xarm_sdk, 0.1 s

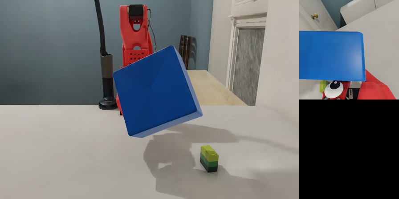R 232 25 77, 94 8 -34, -8 -90 -43, 3. Camera 574 54 215, -95 -5 -30, -5 100 -1
arm.set_servo_cartesian([232.2, 24.7, 77.2, -128.3, -56.7, -51.7])
arm.set_gripper_position(20)

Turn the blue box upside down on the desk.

arm.set_servo_cartesian([230.5, -2.0, 62.9, -138.4, -62.5, -45.1])
arm.set_gripper_position(0)
